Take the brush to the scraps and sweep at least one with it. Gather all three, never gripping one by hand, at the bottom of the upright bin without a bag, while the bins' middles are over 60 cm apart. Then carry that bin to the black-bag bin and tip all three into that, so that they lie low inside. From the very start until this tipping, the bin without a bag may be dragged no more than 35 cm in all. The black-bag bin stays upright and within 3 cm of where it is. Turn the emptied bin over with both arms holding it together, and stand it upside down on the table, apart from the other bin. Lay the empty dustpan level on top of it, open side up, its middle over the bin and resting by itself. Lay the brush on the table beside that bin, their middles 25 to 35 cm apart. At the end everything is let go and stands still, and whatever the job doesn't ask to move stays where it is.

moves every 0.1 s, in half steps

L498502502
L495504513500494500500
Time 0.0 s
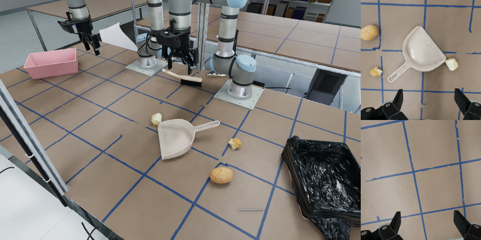C541 R389617510504600504426500567088 L500606441500600500413501549087

L491510525500486500500
L487516544500476500500
L482520562498466500500
L478526579498458500500
L476532595498450500500
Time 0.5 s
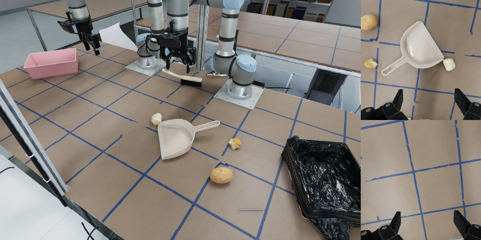C541 R389617510504600504426500567088 L498609448501600500407501537087

L477538607498444500500
L478542617498440500500
L481546623500436500500
L485550626500434500500
L489550628500434500500
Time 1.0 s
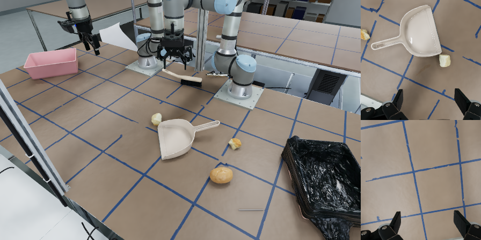C541 R389617510504600504426500567088 L495616465501600500400501507087

L493550625498434500500
L499550621498438500500
L502546612498442500500
L505542602498446500500
L505538588498454502500
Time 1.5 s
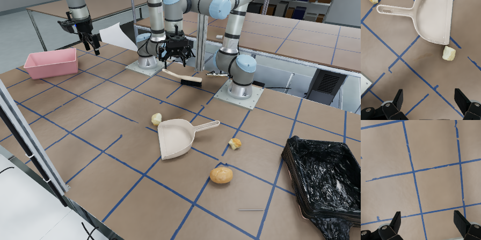C541 R389617510504600504426500567088 L494623482501600499403501475087

L506530572500462502500
L505522552500472502500
L504514534500482500500
L502508520500490500500
L501504510
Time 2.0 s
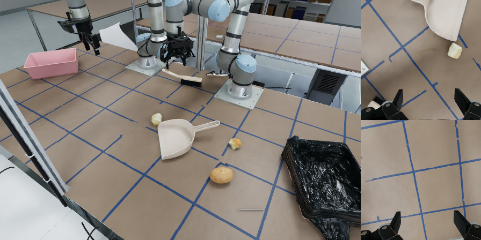C541 R389617510504600504426500567088 L495626490501600499408501462087

L501500506
hold
hold
L498500504
L495506511500496500500
L490514521500492500500
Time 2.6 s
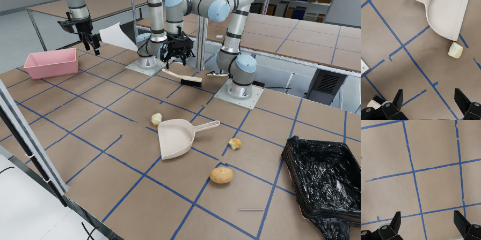C541 R389617510504600504426500567088 L495627491501600499408501461087

L483522534500486500500
L477534551500480500500
L471544565500474500500
L466554582500468500500
L466562596500464500500
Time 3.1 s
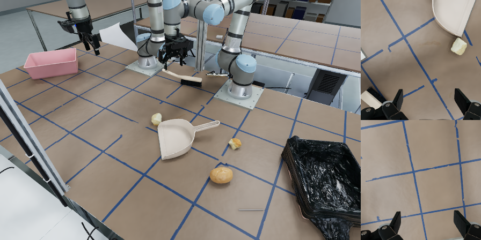C541 R389617510504600504426500567088 L492632499501600500413501451087

L467568610500460500500
L469574622500456500500
L474578633500454502500
L479582641498452502500
L488584648500450502500
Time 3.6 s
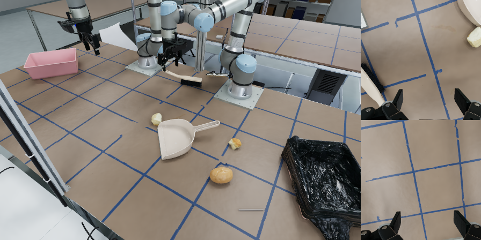C541 R389617510504600504426500567088 L487642517501600500426500433087

L496586651500450500500
L504584652500448500500
L512584652500448500500
L520580647500450500500
L525576642500452500500
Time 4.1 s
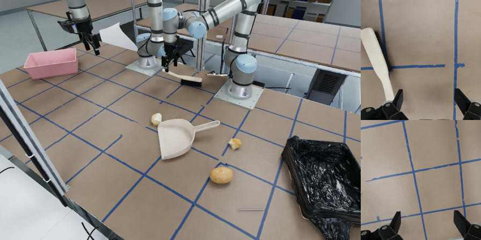C541 R389617510504600504426500567088 L488655539501600500447500415087

L530572634500454500500
L535566623500458500500
L536560611500462500500
L536552597500466500500
L533544581500472502500
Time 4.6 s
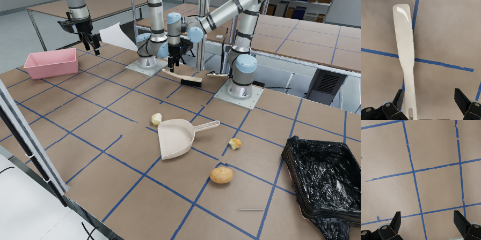C541 R389617510504600504426500567088 L492664557501600500466500406087

L529536565500476502500
L521526546500484500500
L513518529500490500500
L508510517500494500500
L505506508
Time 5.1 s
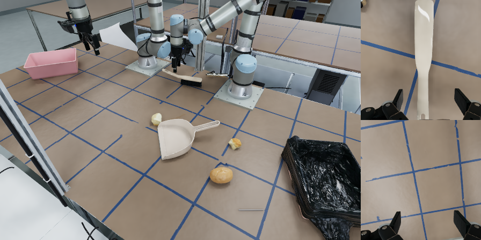C541 R389617510504600504426500567088 L495668564500600500474500403087

L502504504
hold
hold
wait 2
L496526504
L497572510500504500500
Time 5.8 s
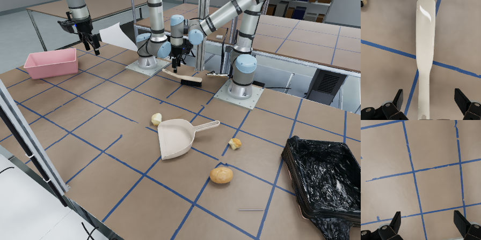C541 R389617510504600504426500567088 L496669565500600500474500403087

L497594514
L499584512
L501560508
L501534506
L500516502
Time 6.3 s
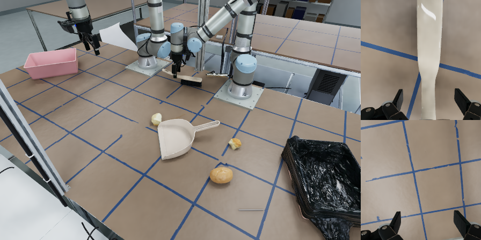C541 R389617510504600504426500567088 L495680566500600500473500404087

L500508502
hold
hold
hold
hold
L500502500500502500460
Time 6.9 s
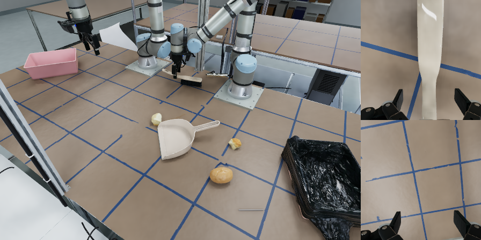C541 R389617510504600504426500567088 L495680566500600500473500404087

L500502500500502500460
L500502500500502500460
hold
L500500500500500500460
L500500500500500500460
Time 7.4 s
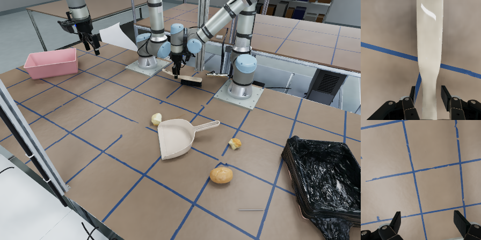C541 R389617510504600504426500567088 L495681566500600500472500404048

L500500500500500500460
L500500500500500500460
L500500500500500500461
L500500500500500500474
L500488500500500500474
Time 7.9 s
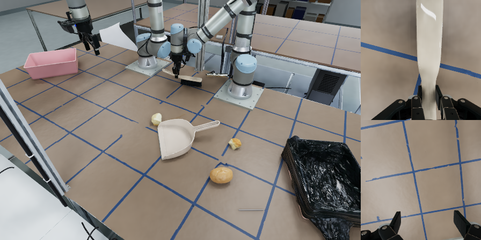C541 R389617510504600504426500567088 L495681566500600500472500404026

L500476500500500500474
L500464500
L498458500
L498454500
L498452500
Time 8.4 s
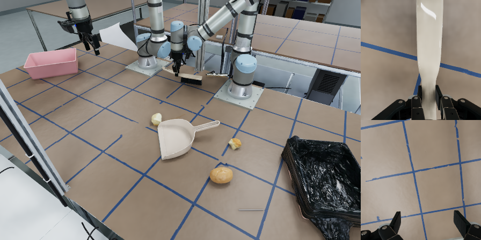C541 R389617510504600504426500567088 L496676566500600500472500404026

L498452500
L498452500
L498452500
L498452500
L498452500
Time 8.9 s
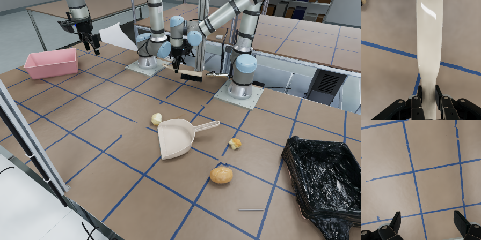C541 R389617510504600504426500567088 L496670566500600500472500404026

L498452498
L500452498
L500452500
L500452500
L498462500
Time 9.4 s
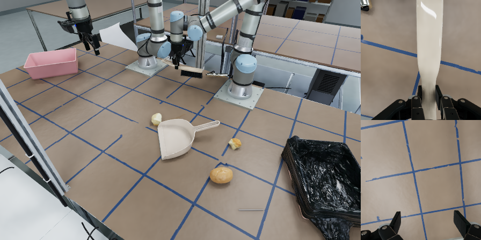C541 R389617510504600504426500567088 L496663566500600500472500404026

L498474500
L498484500
L498490500
L500492500
L500494500
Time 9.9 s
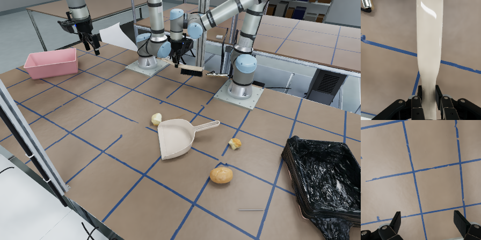C541 R389617510504600504426500567088 L495661566500600500472500404026

L500496500
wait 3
L491496493
L471492471500494500490
L441486436500488500490
L406482389500480500490
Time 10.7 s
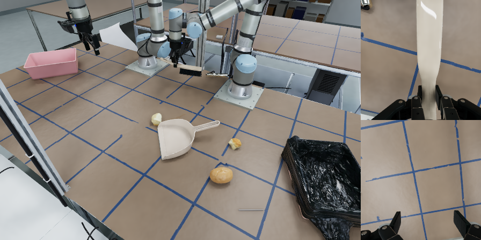C541 R389617510504600504426500567088 L492660563500600500474500403026

L376478336500470500490
L352474276500462500490
L381480309500468500490
L378478260500464498490
L414486316502474498490
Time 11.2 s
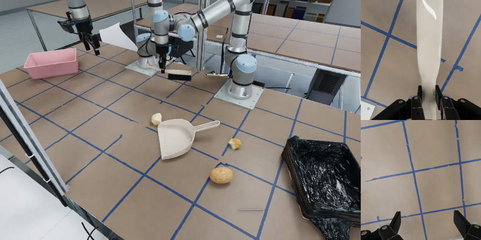C541 R389617510504600504426500567088 L473656536500600500490500400026

L409484252502466498490
L435490306502474500490
L435488229500464500490
L457492285500472500490
L467492204500464500490
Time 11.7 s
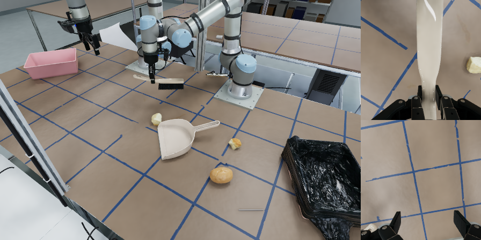C541 R389617510504600504426500567088 L463654505500600500505500400026

L481496267500472500490
L505498184500462500490
L512500253500472500490
L544502176502462500490
L544504248502470500490
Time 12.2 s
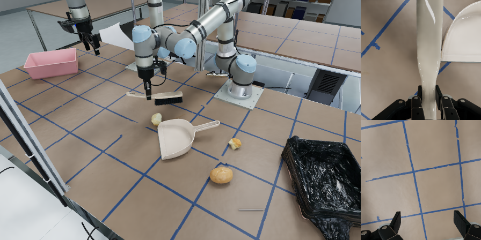C541 R389617510504600504426500567088 L462653460500600500523500403026

L586506175502462500490
L574508251500470500490
L626512187500462500490
L605510262500472500490
L658516208500464500490
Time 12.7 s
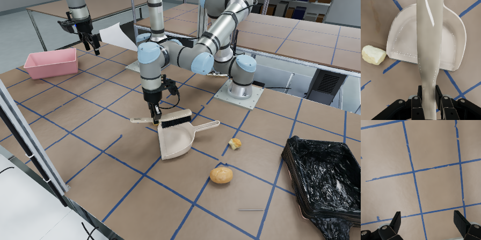C541 R389617510504600504426500567088 L475654418500600500540500408026

L629514279500474500490
L681518237500466500490
L646516304502474500490
L695520272502468500490
L653518331502476500490
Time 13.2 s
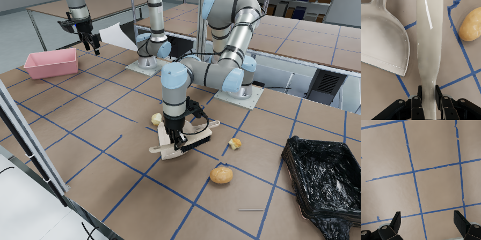C541 R389617510504600504426500567088 L498656383500600500554500416026

L695522310500472500490
L652518359500480500490
L683520348500476500490
L696522353500476500490
L693522365500476500490
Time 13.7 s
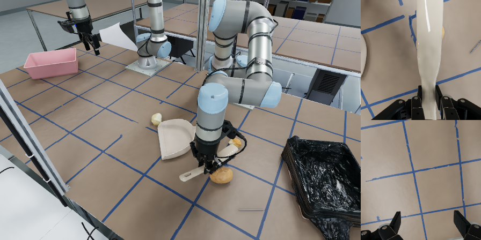C541 R389617510504600504426500567088 L524658359500600500564500423026

L664520392500480500490
L613514430500486500490
L570510458502492500490
L538508480
L519506490
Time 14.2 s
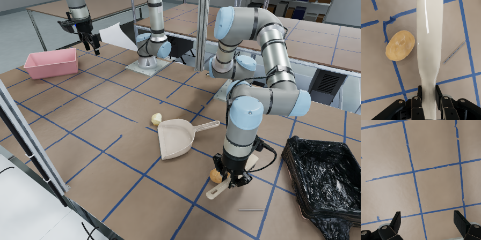C541 R389617510504600504426500567088 L541660348500600500569500428026

L510506495
L506504497
L504504498
L502504500
L502504500
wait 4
R502500496500498500500
R508502479500488500500
R517504456498476500500
R530508426498458500500
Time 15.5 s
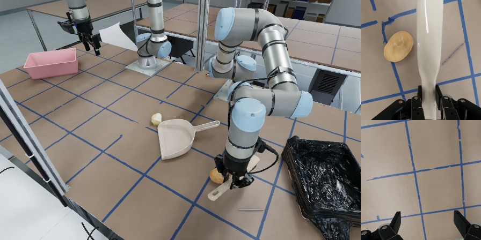C541 R390617508504600504423500564088 L542660348500600501569500428026

R547512396498442500500
R566518366498424498500
R592526339496410498500
R618536319496396498500
R646546302496384498500
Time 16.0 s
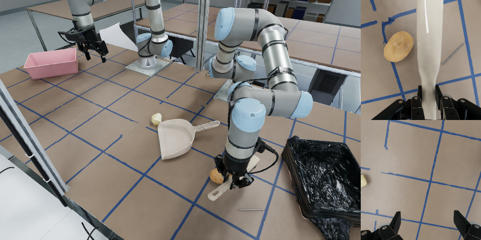C541 R401620488503600504404501529088 L542661348500600501569500428026

R622540344496408498500
R646548340496400498500
R674560335496394498500
R645550370498414498500
R678564360498402498500
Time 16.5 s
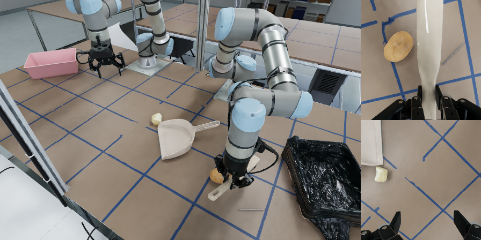C541 R423627463502600503403502477088 L542661348500600501569500428026

R710576357498392498500
R675564387498412500500
R711578385496400500500
R740590390496394500500
R696574417498414500500
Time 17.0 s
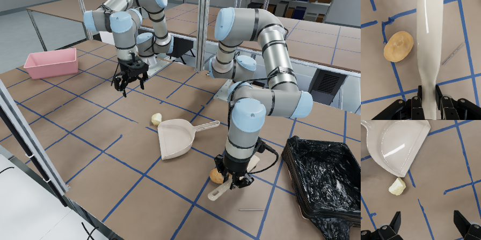C541 R452638445501600502427502432088 L542661348500600501569500428026

R727586422498406498500
R746596432498400498500
R698578451498420498500
R719588459498414498500
R728592470498412500500
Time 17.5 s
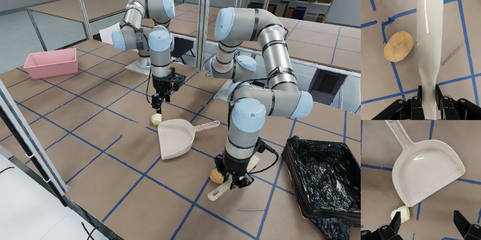C541 R485650436500600501465501406088 L542661348500600501569500428026

R739598481498410500500
R690578488498430500500
R679576497498434500500
R659568505498442500500
R642562507498448500500
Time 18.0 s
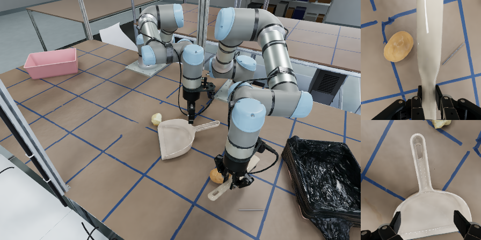C541 R514662434500600501503501400088 L542661348500600501569500428026

R613550508498458500500
R577534506500472500500
R545522505500484500500
R524512501500492500500
R512508503
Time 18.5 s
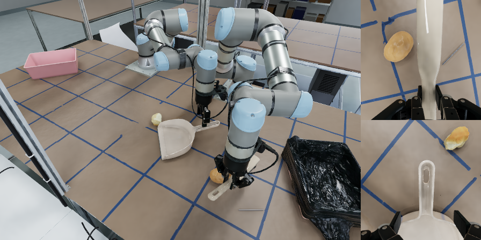C541 R525667435500600500517500401088 L542661348500600501569500428026

R506506501
R502504502
hold
hold
hold
hold
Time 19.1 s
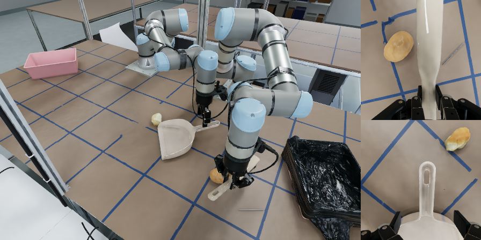C541 R526668435500600500517500402088 L542661348500600501569500428026

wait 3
R502524498
R502570500
R502594500
R500588502
R500564502
R500538502
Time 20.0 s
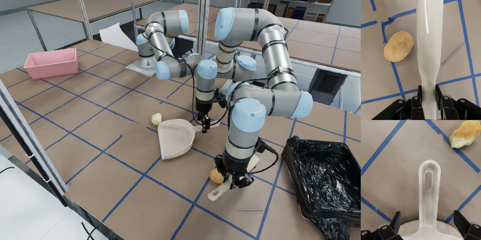C541 R526678435500600500517500402088 L542661348500600501569500428026

R500522502
R500512500
R500508500
R500506500
R500504500
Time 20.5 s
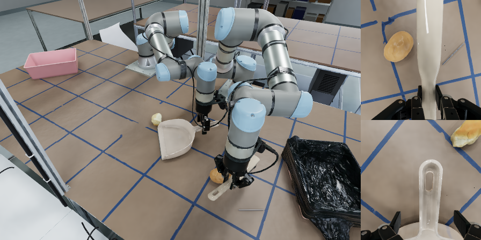C541 R526679435500600500517500402088 L542661348500600501569500428026

hold
hold
hold
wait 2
R498502500500500500460
R498502502500500500460
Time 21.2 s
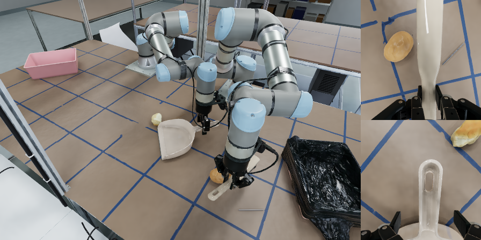C541 R526680435500600500517500402088 L542661348500600501569500428026

R498502502500500500460
R498502500
R500500500500500500460
R500498500500500500460
R500498500500500500460
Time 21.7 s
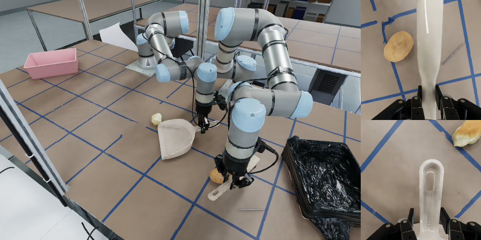C541 R526680435500600500517500402047 L542661348500600501569500428026

R500498500500500500460
R500500500500500500460
R500500500500500500466
R500488500500500500470
R500476500500500500470
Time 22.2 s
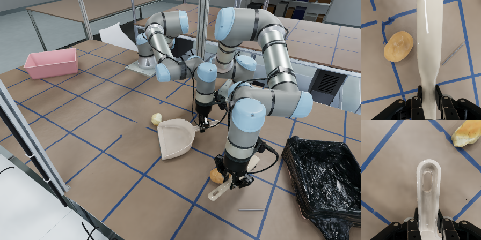C541 R526680435500600500517500402031 L542661348500600501569500428026

R500464500500500500470
R500462500
R500454498498498500490
R500448498498494500490
R500446498498492500490
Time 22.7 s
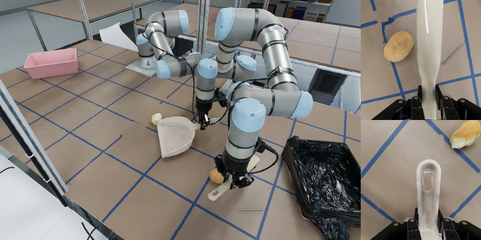C541 R526675435500600501518501402031 L542661348500600501569500428026

R500446498498478500490
R500446498500464500490
R500446498500454500490
R500446498500446498490
R500448500498442498490
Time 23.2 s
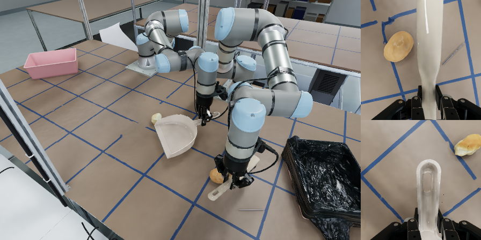C541 R526669435500600501536501407030 L542661348500600501569500428026

R500448500498440498490
R500448500498440498490
R498448498498440500490
R498458498498426500490
R498468498500414500490
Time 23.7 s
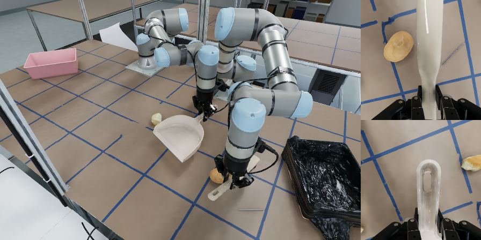C541 R526662435500600500564500423030 L542661348500600501569500428026

R498478498500402500490
R500484498500394500490
R500490498500388500490
R500496498500386500490
R500498500500414500490
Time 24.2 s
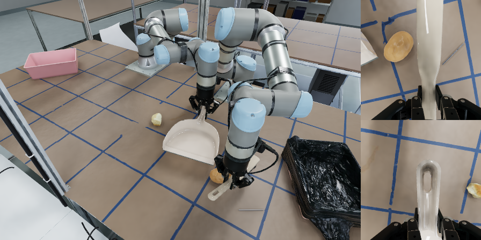C541 R526660435500600500595501467030 L542661348500600501569500428026

R500500500500440500490
R500500500500466498490
R500500500500484498490
R500500500500492498490
hold
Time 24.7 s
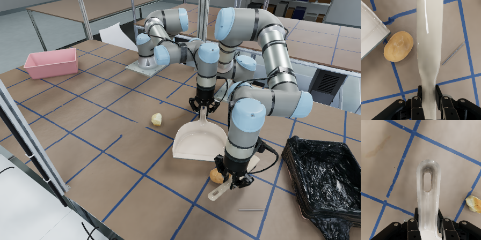C541 R527661435500600501599500487030 L542661348500600501569500428026

R498496498
R498494498
R498494498
R498494498
R492494499
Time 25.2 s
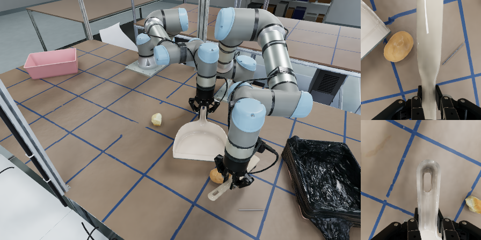C541 R526660435500600501599500487030 L542661348500600501569500428026

R472492499498496502490
R444490500500490504490
R406486504501484506490
R366482510503476506490
R331480522503470508490
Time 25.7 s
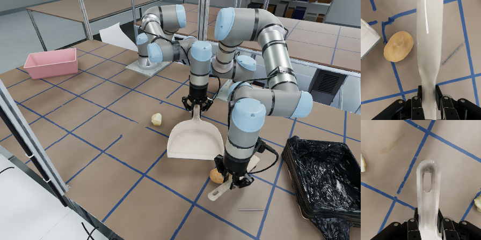C541 R516658435499600501600502494030 L542661348500600501569500428026

R299478535505462508490
R274478554507458509490
R254480574509452509490
R308486565507462507490
R302488583509460507490
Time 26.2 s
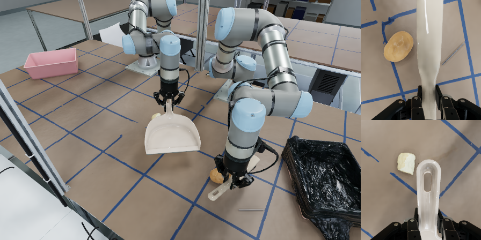C541 R484655443494600503599505515030 L542661348500600501569500428026

R298492602511458507490
R280496630513452507490
R327498609511462505490
R324502627513460505490
R328508645513458505490
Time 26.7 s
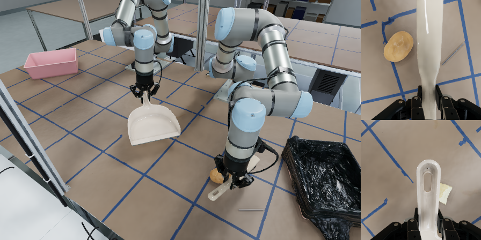C541 R455654459490599507593507536030 L542661348500600501569500428026

R325514667515454504490
R329518685516452502490
R341524692516452502490
R363526687516456500490
R386528675516460500490
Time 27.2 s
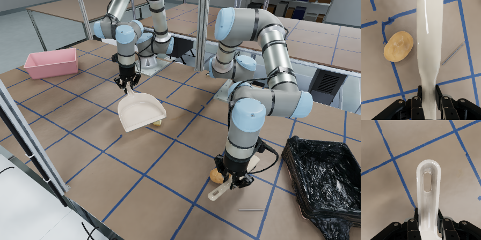C541 R431656485487598511582504558030 L542661348500600501569500428026

R410528654514466499490
R431524628512472499490
R454518593510480499490
R470512561506488499490
R483508534504494500490
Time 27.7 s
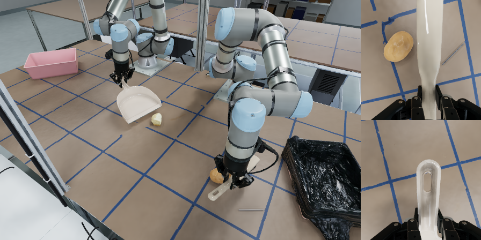C541 R421659503485598515573501568030 L542661348500600501569500428026

R492506517
R497504508
R498502504
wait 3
R500514500500500498490 L500510500
R500526500498500496490 L498522500
